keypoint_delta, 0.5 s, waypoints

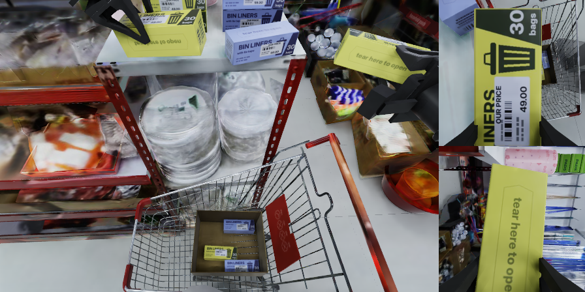R 301 215 340, -15 1 99, 1 -100 1, 50. L -122 170 374, 53 85 -1, -16 9 -98, 43. Base. Head 21 53. Camera 254, 0 80 60, 100 1 0

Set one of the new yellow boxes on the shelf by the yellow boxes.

R500500500500479500500521500 L503502545490508528481508498 B500500500
